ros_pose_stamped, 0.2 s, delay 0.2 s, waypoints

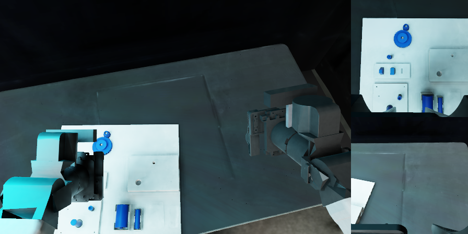R 335 -253 218, 72 0 -69, -1 -100 -1, 73. L 312 173 165, 40 -9 -91, -20 -98 1, 47. Camera 145 9 794, 44 -11 -89, -22 -98 1
right_pose: {position: {x: 0.3347, y: -0.2530, z: 0.2183}, orientation: {x: -0.919, y: 0.004, z: -0.394, w: 0.002}}
right_gripper: {position: 0.0731}
left_pose: {position: {x: 0.3120, y: 0.1728, z: 0.1652}, orientation: {x: 0.972, y: -0.100, z: 0.209, w: 0.025}}
left_gripper: {position: 0.0475}

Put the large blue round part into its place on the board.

right_pose: {position: {x: 0.3346, y: -0.2529, z: 0.2178}, orientation: {x: -0.919, y: 0.004, z: -0.393, w: 0.002}}
left_pose: {position: {x: 0.2582, y: 0.1740, z: 0.1881}, orientation: {x: 0.974, y: -0.096, z: 0.205, w: 0.023}}
left_gripper: {position: 0.0477}
